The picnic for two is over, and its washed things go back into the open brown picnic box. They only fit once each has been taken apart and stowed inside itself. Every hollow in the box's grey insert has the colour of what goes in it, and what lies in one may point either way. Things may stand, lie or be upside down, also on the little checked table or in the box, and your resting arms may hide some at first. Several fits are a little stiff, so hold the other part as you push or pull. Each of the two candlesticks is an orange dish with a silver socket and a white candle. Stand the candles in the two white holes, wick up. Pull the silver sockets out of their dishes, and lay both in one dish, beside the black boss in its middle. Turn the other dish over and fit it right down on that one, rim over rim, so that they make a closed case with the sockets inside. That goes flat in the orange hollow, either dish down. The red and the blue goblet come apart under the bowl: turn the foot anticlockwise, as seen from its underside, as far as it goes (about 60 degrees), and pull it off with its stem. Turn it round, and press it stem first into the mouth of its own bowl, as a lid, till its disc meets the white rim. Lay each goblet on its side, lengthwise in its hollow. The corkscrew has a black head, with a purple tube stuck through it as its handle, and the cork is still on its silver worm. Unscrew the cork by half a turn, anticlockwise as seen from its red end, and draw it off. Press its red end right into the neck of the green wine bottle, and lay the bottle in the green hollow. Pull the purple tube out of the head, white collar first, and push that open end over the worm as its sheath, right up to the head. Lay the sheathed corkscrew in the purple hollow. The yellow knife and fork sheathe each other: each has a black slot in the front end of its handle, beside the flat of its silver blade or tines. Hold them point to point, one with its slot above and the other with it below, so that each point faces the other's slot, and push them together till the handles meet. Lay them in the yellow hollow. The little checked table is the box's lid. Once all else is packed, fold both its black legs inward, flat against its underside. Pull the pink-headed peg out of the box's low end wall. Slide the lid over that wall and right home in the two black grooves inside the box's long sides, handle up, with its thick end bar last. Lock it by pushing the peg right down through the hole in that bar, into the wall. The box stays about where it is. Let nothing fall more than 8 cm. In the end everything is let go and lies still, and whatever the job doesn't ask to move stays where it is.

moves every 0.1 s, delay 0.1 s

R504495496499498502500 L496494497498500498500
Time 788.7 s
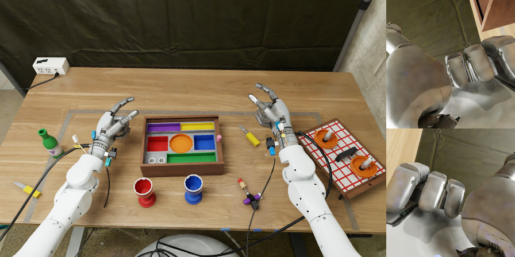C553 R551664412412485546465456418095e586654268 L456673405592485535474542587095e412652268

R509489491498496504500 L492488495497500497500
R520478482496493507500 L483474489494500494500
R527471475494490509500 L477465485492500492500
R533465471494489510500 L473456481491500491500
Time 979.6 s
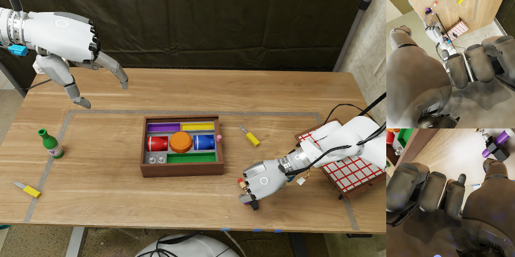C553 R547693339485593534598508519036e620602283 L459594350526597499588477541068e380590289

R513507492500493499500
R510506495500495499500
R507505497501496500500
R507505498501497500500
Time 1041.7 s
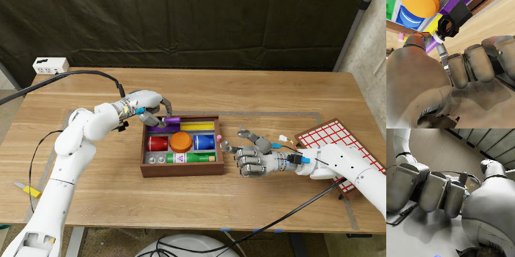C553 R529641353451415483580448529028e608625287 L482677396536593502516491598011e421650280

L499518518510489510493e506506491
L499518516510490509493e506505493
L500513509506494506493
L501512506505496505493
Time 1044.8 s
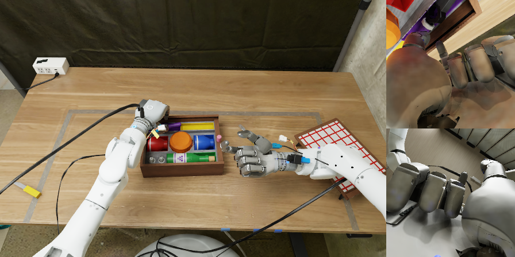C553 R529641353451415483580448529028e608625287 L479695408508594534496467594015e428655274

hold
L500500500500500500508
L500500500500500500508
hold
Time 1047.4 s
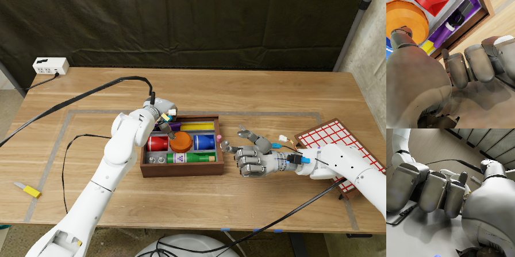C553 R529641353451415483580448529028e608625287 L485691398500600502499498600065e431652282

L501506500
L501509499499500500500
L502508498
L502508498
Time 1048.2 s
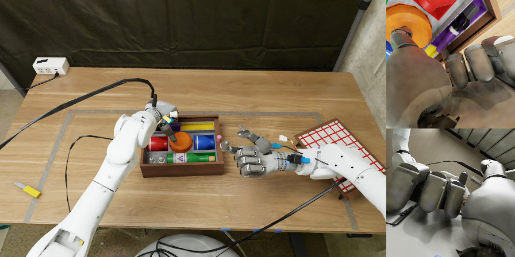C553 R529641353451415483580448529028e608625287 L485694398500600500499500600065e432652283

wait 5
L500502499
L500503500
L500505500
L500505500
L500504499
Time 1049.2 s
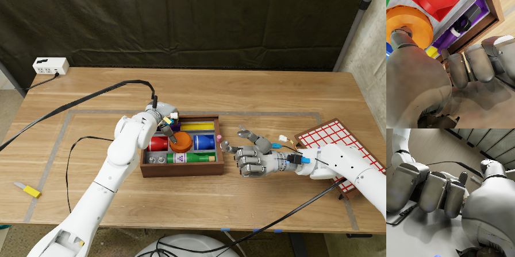C553 R529641353451415483580448529028e608625287 L485696398500600500499500600065e432652282

L500504499
L500504500
L500505500
L500506499499500501500
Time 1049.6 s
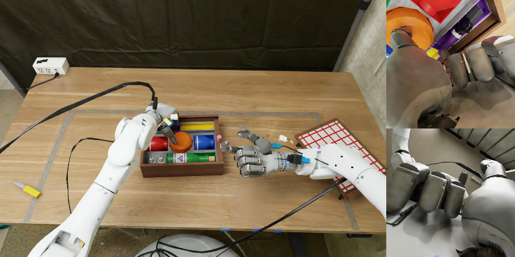C553 R529641353451415483580448529028e608625287 L485697398500600501499499600065e432652282

L500500500500500500500
hold
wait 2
L498500499
L496501498
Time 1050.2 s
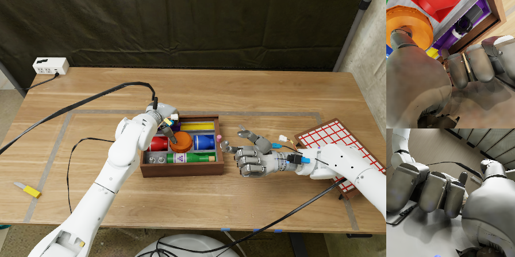C553 R529641353451415483580448529028e608625287 L485697398500600501499499600065e432652282

L494501498
L493501499
L493501499
L492502499
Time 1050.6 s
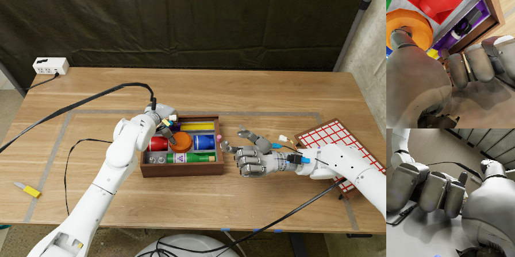C553 R529641353451415483580448529028e608625287 L485697398500600501500499600066e431653281

L494502499
L495502499
L496495500
L496489500
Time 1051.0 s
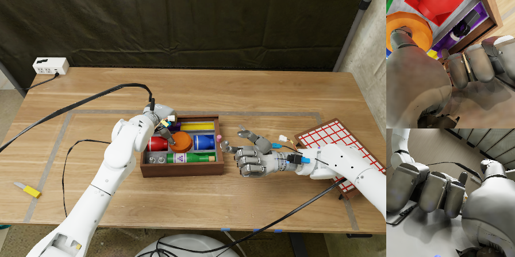C553 R529641353451415483580448529028e608625287 L484697397501600501500499600066e431653281

L498483501
L498480503
L498486503
L498493503
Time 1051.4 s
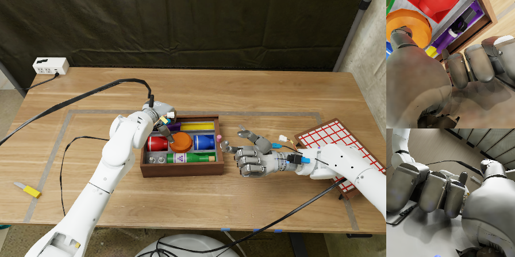C553 R529641353451415483580448529028e608625287 L483692397500600501500499600066e430652281

L498498502
L498498502
L498498502
L498498502
L498499501
L499499501
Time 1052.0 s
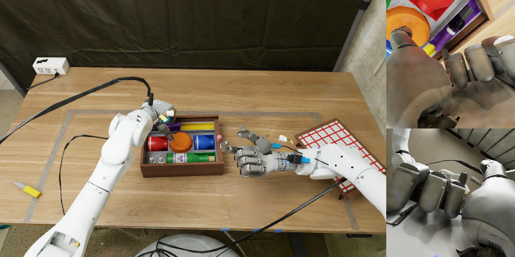C553 R529641353451415483580448529028e608625287 L483691397500600501499499600066e430652282

hold
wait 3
L501497501500502502500
L501493501499504504500
L503488503498508507500
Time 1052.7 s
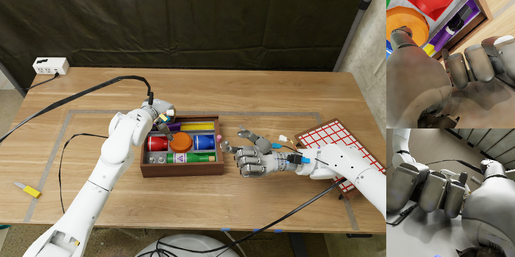C553 R529641353451415483580448529028e608625287 L483691397498600500501500600066e430651283

L504484505497512510500
L505483507497514512500
L505484508498514513500
L505489508497514513500
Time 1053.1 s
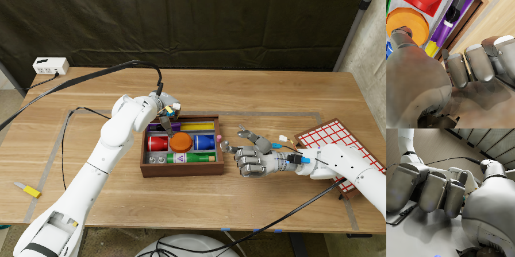C553 R529641353451415483580448529028e608625287 L484686398484599497516506598066e429645292

L506493508497515513500
L505497508497515513500
L506500507497515513500
L506504506497514512500
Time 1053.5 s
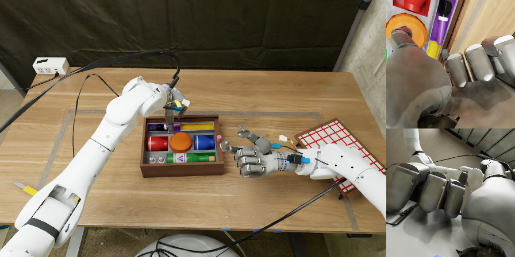C553 R529641353451415483580448529028e608625287 L486685400466594497534515593066e430637303

L507507506497514512500
L506511505497511509500
L505511504498507507500
L503508502499504504500
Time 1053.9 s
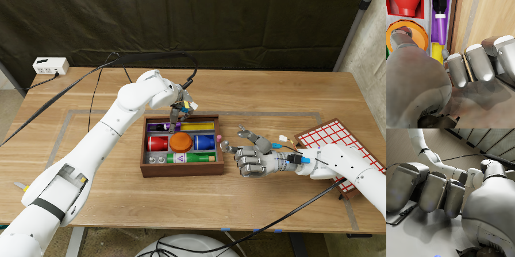C553 R529641353451415483580448529028e608625287 L487689402453588500546525585066e434629310

L503507500
L502508500
L502509499
L502509499
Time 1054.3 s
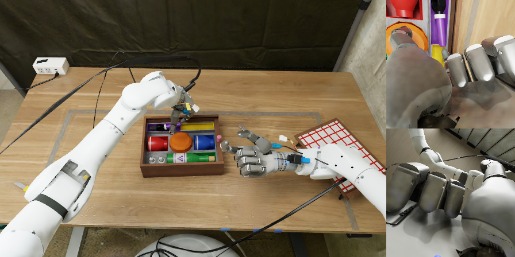C553 R529641353451415483580448529028e608625287 L488691403451587500547526584066e436628312

L503507498
L502508498
L502509498
L502507498
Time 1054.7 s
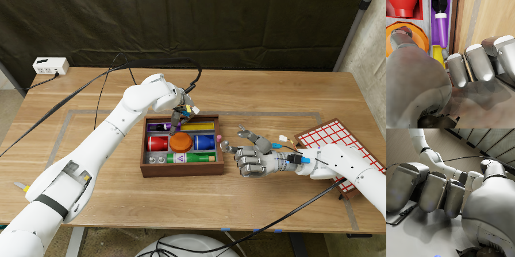C553 R529641353451415483580448529028e608625287 L488694403451587501547526584066e436628311

L502504498
L503502499
L502502499
L502501499
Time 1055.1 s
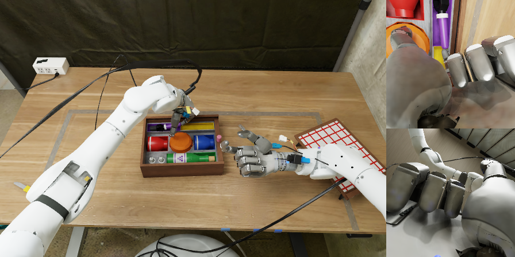C553 R529641353451415483580448529028e608625287 L488695402451587500547526584066e436628311

L502501499
hold
hold
hold
hold
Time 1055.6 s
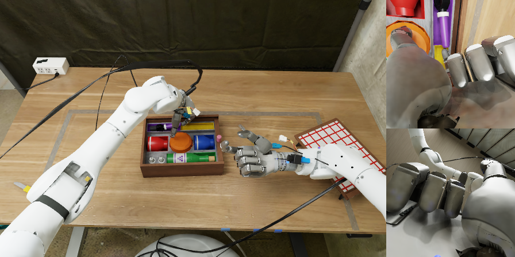C553 R529641353451415483580448529028e608625287 L488695402451587500548526584066e436628311

L497500500
L494500500
L492500500
L491500500
L494500500
L497500500
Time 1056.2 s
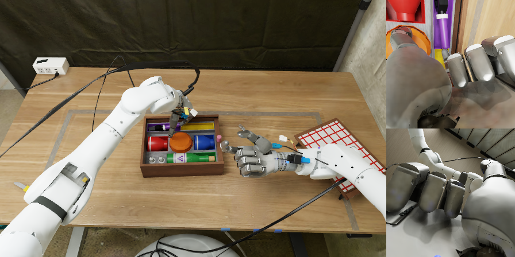C553 R529641353451415483580448529028e608625287 L486695402451587501548526584066e435629311

hold
hold
hold
hold
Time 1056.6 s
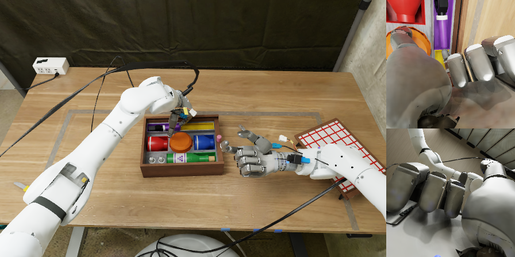C553 R529641353451415483580448529028e608625287 L486695402451587501548526584066e435629311

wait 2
R501502502502500498500 L500495500
R503504503503501495500 L500491500
R506508507505502491500 L500484500
R509511510508503486500 L500480501
R511512513509504484500 L494479499
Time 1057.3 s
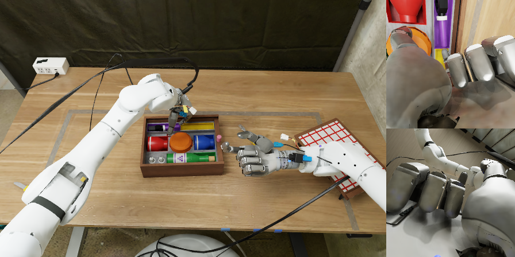C553 R530644354443421480575439526028e609623287 L486692401451587500548527584066e433629310

R512512514510505483500 L487482495502500501500
R510512512509504484500 L476486489504500501495
R510510511509503485500 L470490484504500501495
R508507508507502489500 L472494486503499502500
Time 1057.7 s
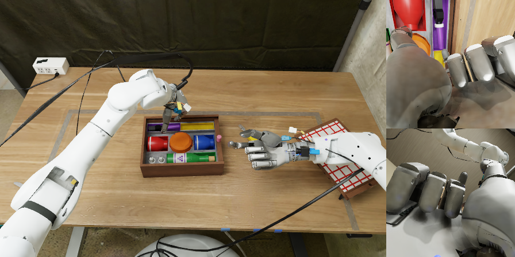C553 R533650359425439475560421514028e612619286 L480684399451587503548524584064e428630308

R507506508506503490500 L472495485502499502500
R507508508506503489500 L470495483503500501500e467503482
R508508508507503489500 L464495482504500502500e461501478
R505504505504502493500 L475498489503500502500
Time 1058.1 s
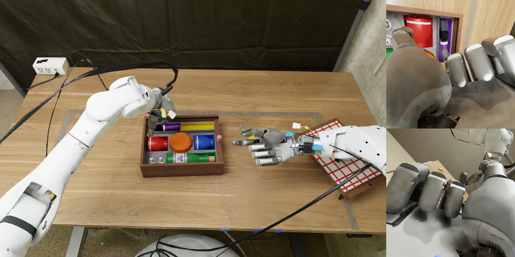C553 R535654362416453473548412505028e615615285 L469682393449586507547521586063e417634301

R505504505504501493500 L478499488502500501492
R506508506505502490500 L474498485503500501492
R508508509507503489500 L464498482503499502500
R505503505505502493500 L478500488
